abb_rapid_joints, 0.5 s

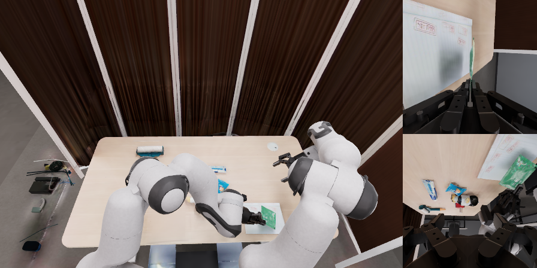R joints -29 25 -9 -104 36 82 -16, 457 -414 215, -16 81 -57, -98 -19 0, 85. L joints -18 36 -41 -124 -121 154 34, 259 -318 85, -11 -86 -50, -6 -50 86, 3. Camera -105 19 1128, 67 -4 -74, -2 -100 3
T_ROB_R: MoveAbsJ [-29.1,25.1,-9.0,-104.2,35.9,82.0,-15.7], vmax, fine, tool0;
T_ROB_R: g_MoveTo 84.6;
T_ROB_L: MoveAbsJ [-17.6,36.1,-40.8,-123.9,-121.4,154.3,34.1], vmax, fine, tool0;
T_ROB_L: g_MoveTo 3.1;

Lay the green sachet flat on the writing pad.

T_ROB_R: g_MoveTo 85.0;
T_ROB_L: MoveAbsJ [-18.4,38.5,-39.7,-121.2,-122.0,154.8,35.5], vmax, fine, tool0;
T_ROB_L: g_MoveTo 0.0;
